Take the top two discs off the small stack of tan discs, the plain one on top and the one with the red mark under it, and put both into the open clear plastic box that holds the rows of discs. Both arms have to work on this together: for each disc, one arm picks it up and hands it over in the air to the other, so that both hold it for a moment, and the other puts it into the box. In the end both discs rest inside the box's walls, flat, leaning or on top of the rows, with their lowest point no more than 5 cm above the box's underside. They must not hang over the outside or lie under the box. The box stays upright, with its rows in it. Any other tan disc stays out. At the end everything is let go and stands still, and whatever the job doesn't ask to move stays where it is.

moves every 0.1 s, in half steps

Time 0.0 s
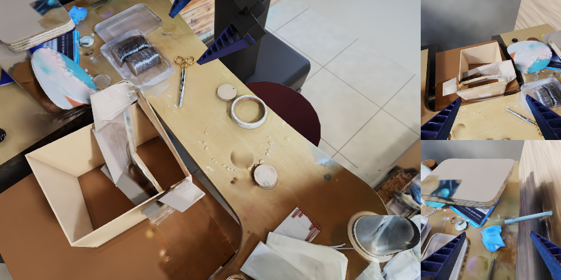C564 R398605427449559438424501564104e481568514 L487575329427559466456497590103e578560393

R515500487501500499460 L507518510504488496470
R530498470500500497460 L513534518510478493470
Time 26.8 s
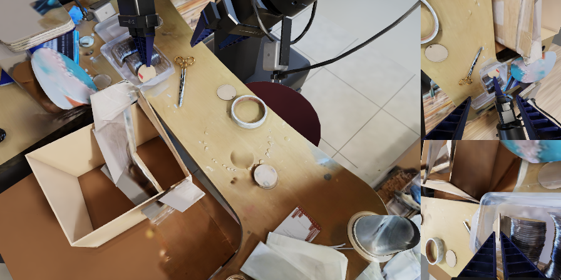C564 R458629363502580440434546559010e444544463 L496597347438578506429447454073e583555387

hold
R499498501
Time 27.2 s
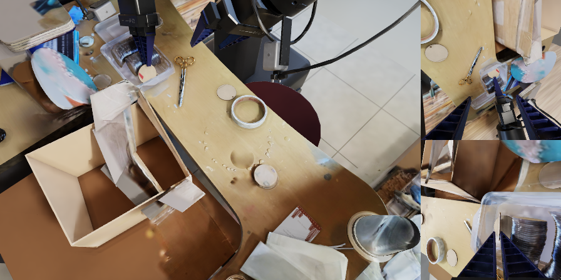C564 R458628363502580440434546559010e444544464 L496597347438578506429447454073e583555387

R498476515
R503460516
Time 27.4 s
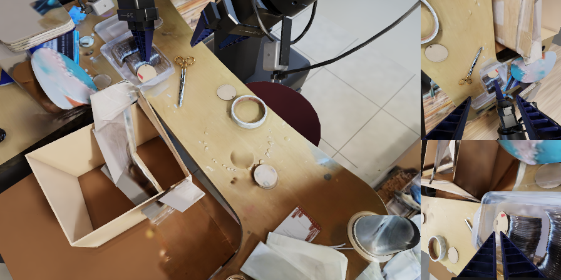C564 R458625365502580440434546560010e441544466 L496597347438578506429447454073e583555387

R506450516
R510448505
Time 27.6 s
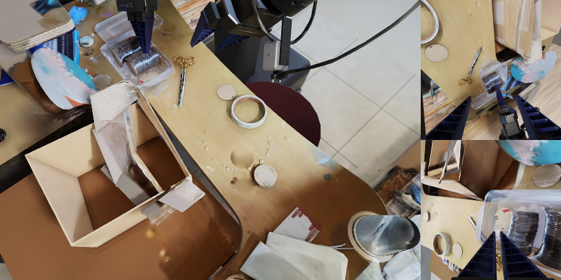C564 R459620367502580441434546560010e439543467 L496597347438578506429447454073e583555387

R510452493
R509464489
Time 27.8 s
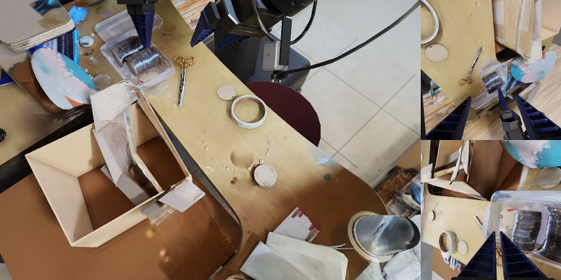C564 R460616366502580440434546559010e438541467 L496597347438578506429447454073e583555387

R505476490
R502488496
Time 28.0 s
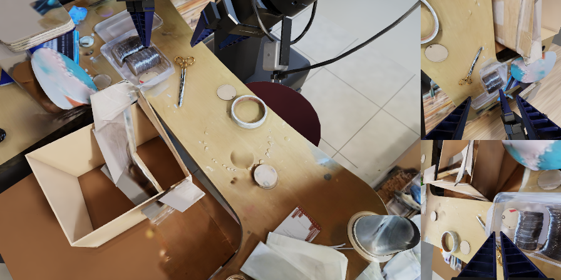C564 R460614365502580440434546559010e438541467 L496597347438578506429447454073e583555387

R502494496
hold
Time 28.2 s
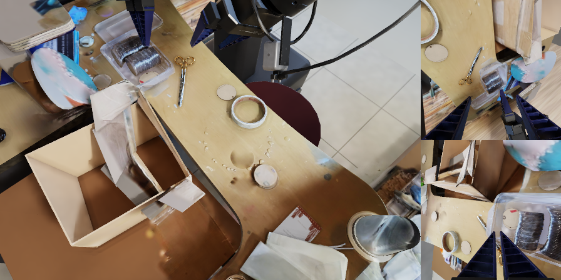C564 R460614365502580440434546559010e438541466 L496597347438578506429447454073e583555387

hold
hold
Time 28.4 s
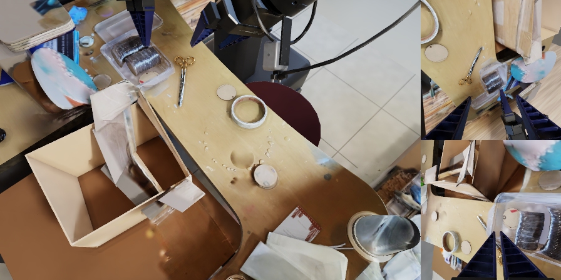C564 R460614365502580440434546559010e438541466 L496597347438578506429447454073e583555387

hold
hold
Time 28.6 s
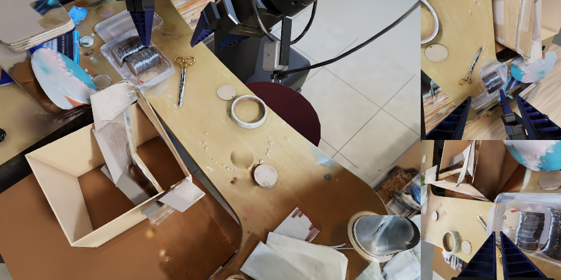C564 R460614365502580440434546559010e438541466 L496597347438578506429447454073e583555387

hold
hold
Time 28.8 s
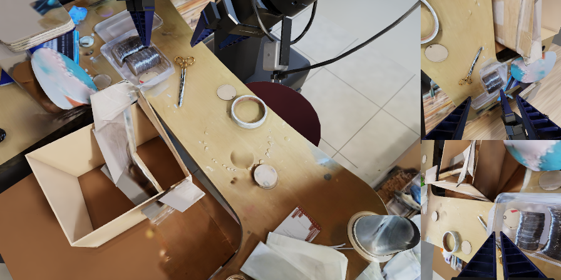C564 R460614365502580440434546559010e438541466 L496597347438578506429447454073e583555387

hold
hold
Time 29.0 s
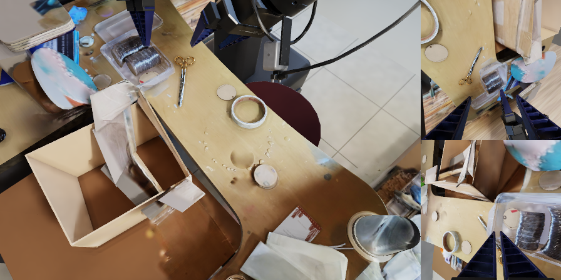C564 R460614365502580440434546559010e438541466 L496597347438578506429447454073e583555387

hold
hold
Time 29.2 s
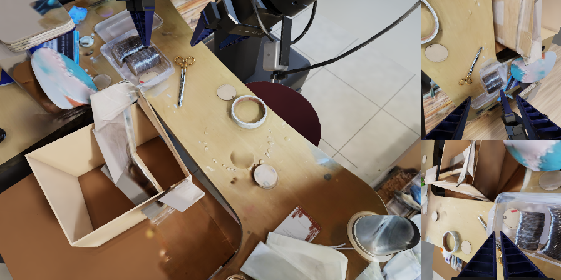C564 R460614365502580440434546559010e438541466 L496597347438578506429447454073e583555387

done
